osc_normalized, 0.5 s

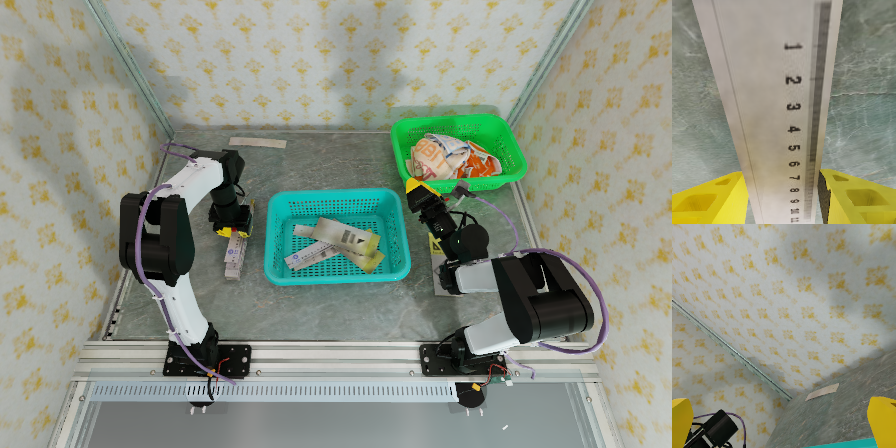R 353 -191 225, 84 47 26, 48 -44 -76, 93. L 315 269 57, -18 1 -98, -6 -100 0, 34. Camera -112 3 855, 50 -1 -87, 0 -100 0

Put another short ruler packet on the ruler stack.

[0.001, 0.000, -0.002, 0.000, 0.000, 0.000, -1.00, -0.002, 0.002, 0.000, 0.001, -0.003, 0.000, 0.38]
